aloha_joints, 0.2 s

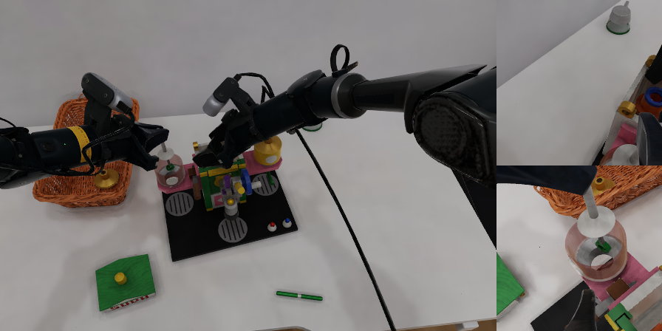R joints 23 130 -88 72 39 -94, 435 21 193, 18 75 -64, 90 -39 -20, 67. L joints -10 110 -55 64 -38 -40, 438 103 240, 58 -65 -48, -74 -67 0, 6. Camera 8 -5 695, 60 -7 -80, -11 -99 0
[-0.168, 1.928, -0.958, 1.122, -0.655, -0.700, 0.06, 0.396, 2.263, -1.533, 1.249, 0.689, -1.639, 0.68]

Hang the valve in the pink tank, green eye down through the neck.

[-0.169, 1.944, -0.940, 1.095, -0.666, -0.665, 0.00, 0.396, 2.263, -1.533, 1.249, 0.689, -1.639, 0.67]
